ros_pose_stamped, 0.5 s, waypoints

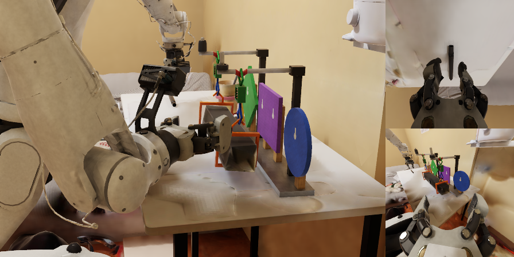R 313 -346 215, 63 77 7, 77 -63 2, 100. L 322 637 71, 1 -3 -100, -100 -4 -1, 38. Camera 215 -1115 445, 10 95 -29, 99 -10 0
right_pose: {position: {x: 0.3129, y: -0.3455, z: 0.2149}, orientation: {x: -0.612, y: -0.297, z: -0.665, w: 0.309}}
right_gripper: {position: 0.0998}
left_pose: {position: {x: 0.3224, y: 0.6374, z: 0.0713}, orientation: {x: 0.722, y: -0.692, z: 0.015, w: 0.008}}
left_gripper: {position: 0.0382}

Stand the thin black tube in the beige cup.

right_pose: {position: {x: 0.3131, y: -0.3453, z: 0.2154}, orientation: {x: -0.612, y: -0.297, z: -0.665, w: 0.308}}
right_gripper: {position: 0.0997}
left_pose: {position: {x: 0.3188, y: 0.6418, z: 0.0693}, orientation: {x: 0.717, y: -0.697, z: 0.002, w: 0.000}}
left_gripper: {position: 0.0394}
